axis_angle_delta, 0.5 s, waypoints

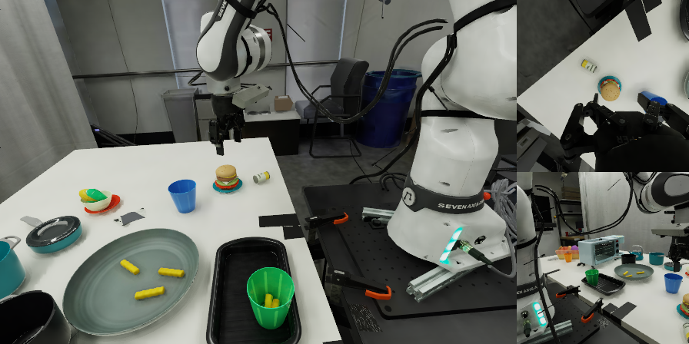R 409 -326 151, 1 -4 -100, 53 85 -3, 88. Camera 365 380 449, -5 -88 -48, -100 8 -4

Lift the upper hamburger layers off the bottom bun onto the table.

position: 2.0 -2.6 -9.5; rotation: 0.52 0.02 -0.85 4.2
